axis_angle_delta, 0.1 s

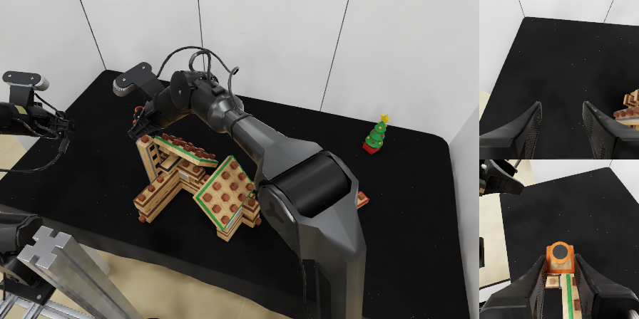R 275 153 257, 19 68 -71, 96 -26 0, 30. L 232 353 226, 65 12 -75, 18 -98 0, 49. Camera -133 -193 736, 60 20 -77, 32 -95 0

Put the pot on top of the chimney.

right position: -0.1 0.5 -1.4; rotation: 0.81 0.58 -0.07 0.2; gripper: 0.0
left position: 0.0 0.0 0.0; gripper: 4.9
